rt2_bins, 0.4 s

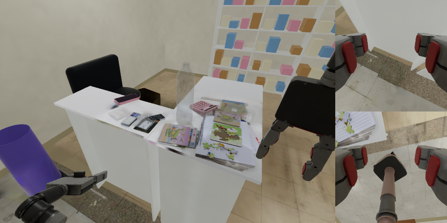R 405 -346 146, 0 1 -100, -62 -79 -1, 106. L 608 413 -226, 74 0 -68, -1 -100 -2, 104. Base. Head 0 34. Camera 74 2 547, 84 2 -55, 2 -100 1

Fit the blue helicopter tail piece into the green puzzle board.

0 128 128 128 128 128 128 2 128 128 128 128 128 128 0 142 122 135 128 128
